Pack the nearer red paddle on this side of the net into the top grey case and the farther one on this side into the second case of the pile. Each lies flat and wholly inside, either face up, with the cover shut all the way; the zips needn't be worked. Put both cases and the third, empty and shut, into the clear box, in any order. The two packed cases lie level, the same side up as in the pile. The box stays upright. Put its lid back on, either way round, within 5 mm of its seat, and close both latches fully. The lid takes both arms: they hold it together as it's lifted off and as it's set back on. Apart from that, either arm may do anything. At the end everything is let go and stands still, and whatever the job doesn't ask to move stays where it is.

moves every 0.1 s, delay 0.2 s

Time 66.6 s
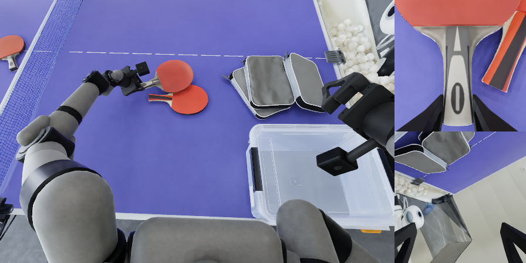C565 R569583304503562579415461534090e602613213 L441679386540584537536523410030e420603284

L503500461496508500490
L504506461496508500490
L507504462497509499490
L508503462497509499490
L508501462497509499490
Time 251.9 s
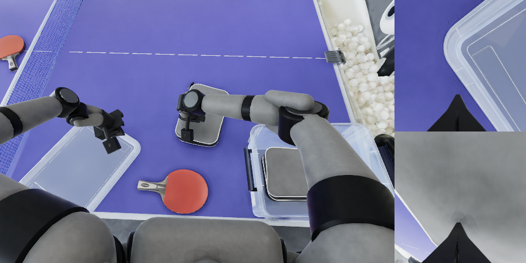C565 R505684349542588523411534531000e552593297 L432678328525597504410525464000e412569270

R478503483497498502500e486498501 L517480516501507500500
R479504484497498502500e486496501 L515482512500507500500
R478503486498498502500 L519480512499509500500
R475503484499498503500 L522474516499510501500
R481503486498499503500 L518479515500507501500
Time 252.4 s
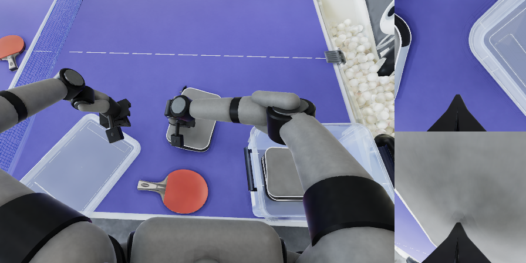C565 R496684344542588523411535530000e546592298 L441667334525597498406524478000e416567274

R487504489498498502500 L516481512500507500500
R492503492e493495500 L518479512499509500500
R493503492e492493500 L522475515499510501500
R492503493498499502500 L517481513500507501500
R494488493498499503500 L507492506500503500500
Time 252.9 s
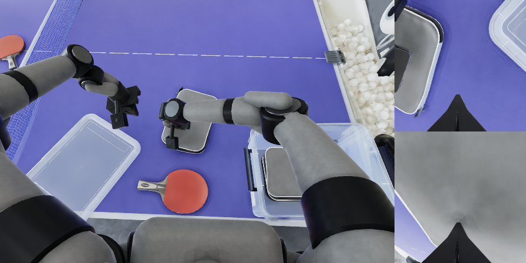C565 R492684342541588523411534529000e544591298 L451656340524597494403524491000e420565279

R495473492497499504500
R496469496498499504500 L498501499
R502464502499500506514e515470499
R506464495496499508511e522467497
R503472498498499507510
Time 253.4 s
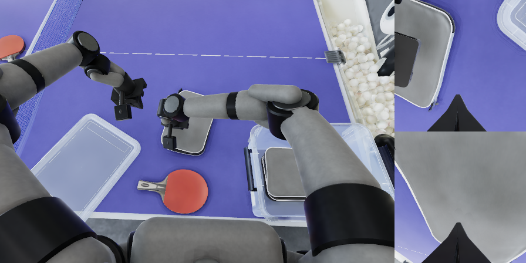C565 R492676338536591518409531528002e548584297 L453653342524597493403524495000e423564281

R505473498496500509514
R506470489493499514513
R509466490493499515521
R510470495495501512514
R506475495496500510508
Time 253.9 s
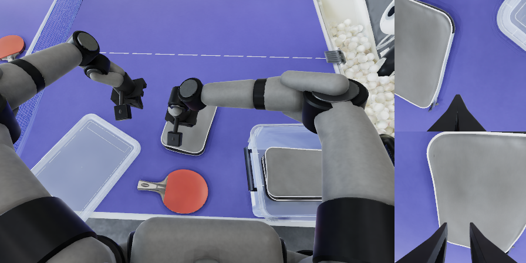C565 R495664333522597510405519525026e558575295 L453653342524597493403524495000e423564281

R501483497498499507500
R499485498499499506514
R499485497499499506514
R499484498499499506508
R499486500499499505500
